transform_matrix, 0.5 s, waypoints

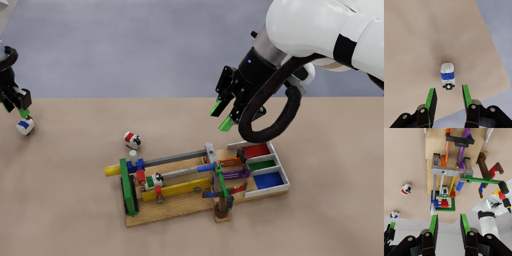R 487 -22 232, -21 51 -84, -93 -38 1, 40. L 645 503 88, 0 0 -100, 42 91 0, 46. Camera -13 47 836, 62 -1 -79, -2 -100 0
right matrix: 0.311 -0.927 -0.211 0.487 -0.775 -0.376 0.508 -0.022 -0.550 0.005 -0.835 0.232; gripper: 0.040
left matrix: -0.909 0.416 0.004 0.645 0.416 0.909 -0.003 0.503 -0.005 0.000 -1.000 0.088; gripper: 0.046

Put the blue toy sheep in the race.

right matrix: 0.311 -0.927 -0.210 0.487 -0.775 -0.375 0.508 -0.022 -0.550 0.005 -0.835 0.232
left matrix: -0.902 0.432 0.002 0.639 0.432 0.902 -0.004 0.504 -0.003 -0.002 -1.000 0.038
